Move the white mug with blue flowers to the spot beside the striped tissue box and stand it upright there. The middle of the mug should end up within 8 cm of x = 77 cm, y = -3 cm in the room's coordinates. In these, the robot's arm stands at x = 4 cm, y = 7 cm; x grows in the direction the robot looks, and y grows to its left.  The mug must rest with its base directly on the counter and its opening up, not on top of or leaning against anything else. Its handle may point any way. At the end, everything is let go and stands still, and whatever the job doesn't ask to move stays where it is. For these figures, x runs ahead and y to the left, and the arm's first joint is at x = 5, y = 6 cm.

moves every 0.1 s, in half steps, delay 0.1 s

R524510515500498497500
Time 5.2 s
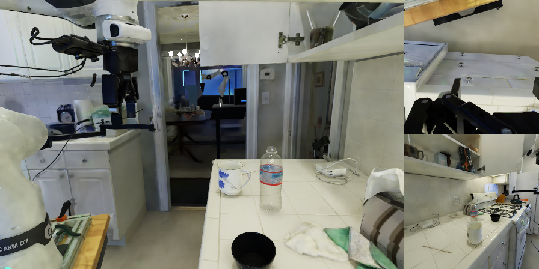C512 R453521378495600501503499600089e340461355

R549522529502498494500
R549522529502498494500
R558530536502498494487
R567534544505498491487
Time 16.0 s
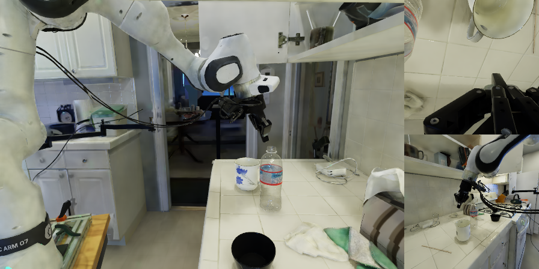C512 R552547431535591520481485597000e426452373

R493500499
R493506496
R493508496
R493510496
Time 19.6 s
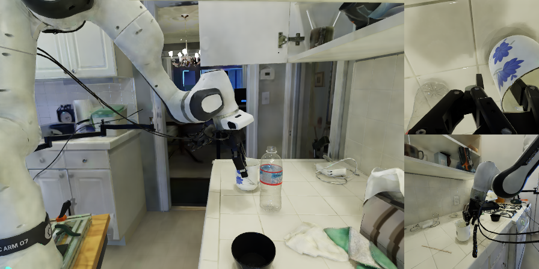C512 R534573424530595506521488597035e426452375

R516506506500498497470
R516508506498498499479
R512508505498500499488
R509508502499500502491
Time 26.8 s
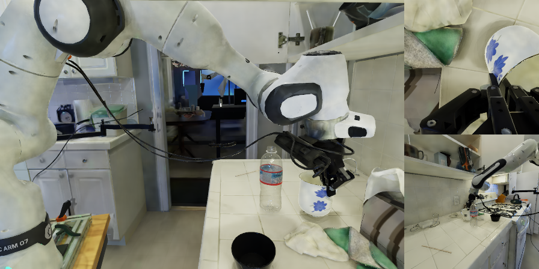C512 R579571379523596517481487597008e452471358

R496524502
R495518503
R495512503
R495508506
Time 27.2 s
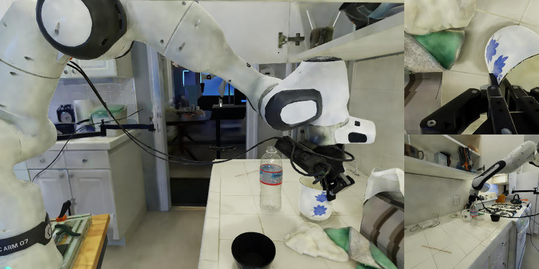C512 R579573379523596518481487597008e452471358

R495506506
R495506506
R495504506
R496504505
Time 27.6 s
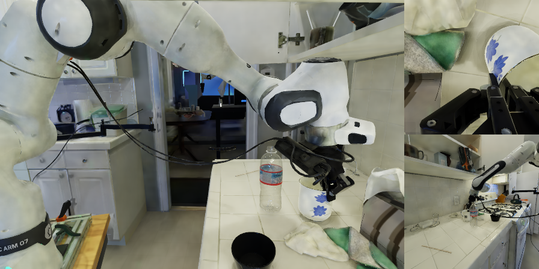C512 R579573379523596518481487597008e452472358

R495504503
R496504502
R496504502
R496504502
R496504502
R496504502
R496504502
R496504502500500500522
R496502502500500500522
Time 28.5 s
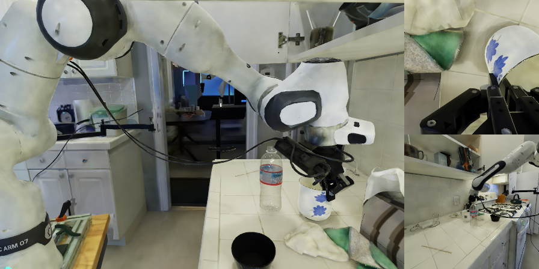C512 R579573379523596518480487597009e452472358

R491488498500500500521
R494468492498500499512
R490432484
R481406479
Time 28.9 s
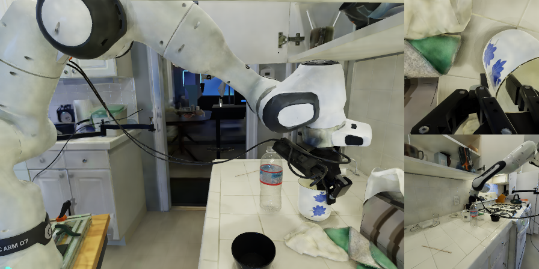C512 R578573380523596518480486597030e451470358

R467382474
R455368470
R448368472
R445376475
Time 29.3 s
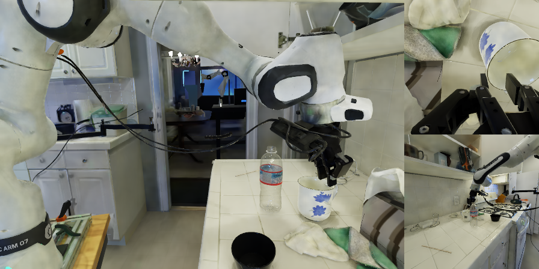C512 R575556378525595518480487597030e444464358

R456414481
R469452487
R481480489
R489494491
